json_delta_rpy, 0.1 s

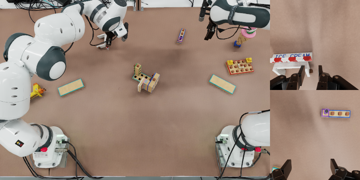R 577 -395 202, 0 0 -100, 95 -30 0, 82. L 604 218 84, -1 33 -94, -100 5 2, 32. Camera -89 23 1038, 35 1 -94, 0 -100 -1

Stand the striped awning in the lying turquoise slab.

{"right": {"grip": 0.91}, "left": {"position": {"x": 1.9, "y": 2.6, "z": -1.5}, "rotation": {"roll": 0.8, "pitch": -0.1, "yaw": 0.5}, "grip": 0.35}}
